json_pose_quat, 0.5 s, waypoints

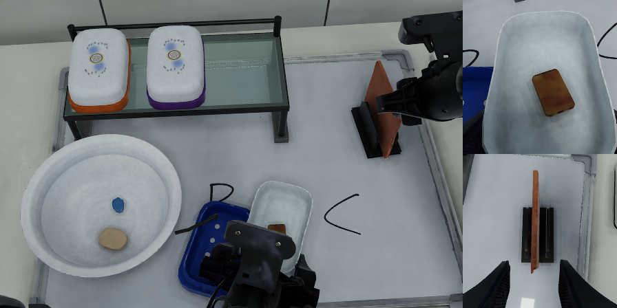R 414 -241 162, 50 7 -86, 12 -99 -1, 35. L 260 -46 49, 72 -25 -65, -34 -94 -1, 77. Camera 2 7 729, 52 -2 -85, -5 -100 -1
{"right": {"position": [0.414, -0.241, 0.162], "rotation": [0.019, -0.964, -0.055, -0.260], "gripper": 0.035}, "left": {"position": [0.260, -0.046, 0.049], "rotation": [0.069, 0.893, -0.158, 0.415], "gripper": 0.077}}

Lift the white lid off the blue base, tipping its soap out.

{"right": {"position": [0.413, -0.241, 0.161], "rotation": [0.019, -0.963, -0.061, -0.260], "gripper": 0.036}, "left": {"position": [0.263, -0.073, 0.049], "rotation": [0.063, 0.894, -0.158, 0.415], "gripper": 0.067}}
